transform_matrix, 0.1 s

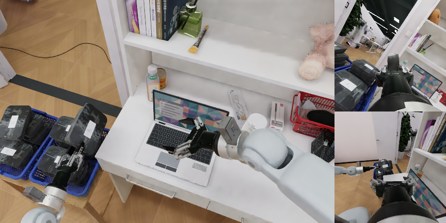R 475 47 304, 23 83 -50, 96 -26 0, 102. L 437 384 140, 100 6 -2, 6 -83 56, 46. Camera 87 -55 1003, 55 16 -82, 27 -96 0
right matrix: 0.128 0.965 0.231 0.475 0.485 -0.264 0.834 0.047 0.865 0.005 -0.501 0.304; gripper: 0.102
left matrix: -0.013 0.060 0.998 0.437 0.559 -0.827 0.057 0.384 0.829 0.559 -0.023 0.140; gripper: 0.046

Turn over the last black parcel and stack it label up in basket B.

right matrix: 0.127 0.965 0.231 0.475 0.484 -0.263 0.834 0.047 0.866 0.006 -0.501 0.304
left matrix: -0.041 0.106 0.994 0.442 0.675 -0.730 0.106 0.416 0.737 0.675 -0.042 0.137; gripper: 0.001
